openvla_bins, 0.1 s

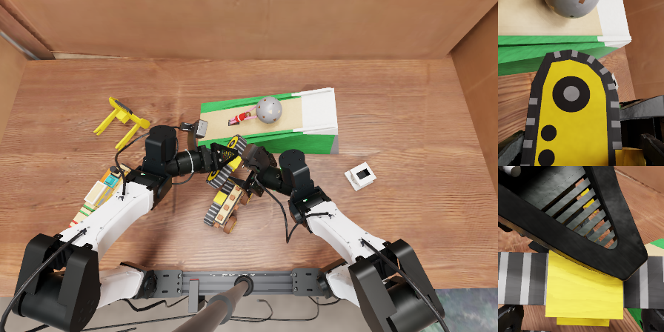R -32 0 746, -83 -29 47, 46 -84 29, 71. L -56 -31 742, 86 -20 48, 48 -5 -88, 71. Camera 850, 0 -33 -95

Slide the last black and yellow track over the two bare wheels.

128 129 130 126 128 127 210 128 128 128 128 128 128 84
